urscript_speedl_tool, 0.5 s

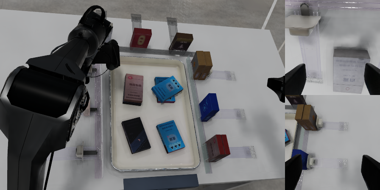R 457 468 324, -11 77 62, 99 2 14, 73. L -54 655 404, -22 97 7, 11 10 -99, 72. Camera 719, 19 87 46, 98 -21 0

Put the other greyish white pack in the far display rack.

speedl(in_tool([0.000, 0.000, 0.000, 0.00, 0.00, 0.00]), a=5) # right
rq_move(73) # right
speedl(in_tool([-0.008, 0.018, 0.022, -0.06, -0.06, 0.03]), a=5) # left
rq_move(75) # left
